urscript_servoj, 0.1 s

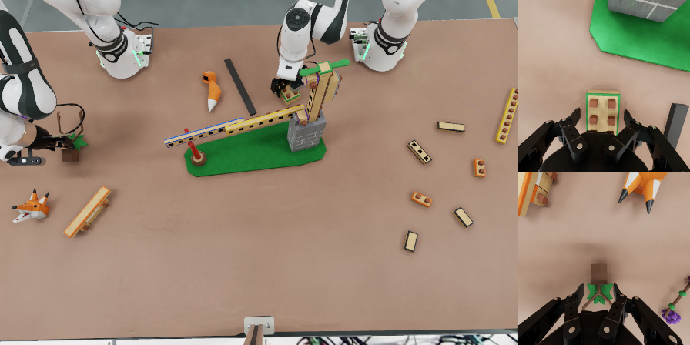R joints -15 7 -3 -141 -3 137 -17, 400 -667 77, -20 1 -98, 3 -100 -1, 62. L joints 36 -32 -115 -148 -60 147 -53, 155 142 20, 0 0 -100, 45 -90 1, 90. Camera 867 30 1046, -34 -1 -94, 2 100 -2
servoj([-0.2670, 0.1205, -0.0459, -2.4633, -0.0518, 2.3881, -0.2915]) # right
rq_move(79) # right
servoj([0.6251, -0.5592, -2.0116, -2.5812, -1.0527, 2.5689, -0.9241]) # left
rq_move(0) # left

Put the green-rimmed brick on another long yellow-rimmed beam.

servoj([0.6194, -0.5586, -2.0112, -2.5749, -1.0498, 2.5641, -0.9341]) # left
rq_move(2) # left
